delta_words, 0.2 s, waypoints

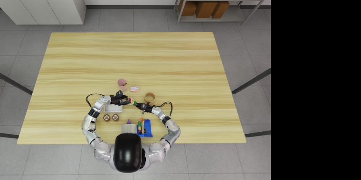R 22 1023 322, -82 39 41, -36 19 -91, 20. L -49 915 328, 86 46 21, -40 35 85, 49. Camera 1101, 0 92 40, 100 0 0

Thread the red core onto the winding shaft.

R right 0 tipaway 0 close 20 L left 11 up 5 near 3 tipaway 0 open 1
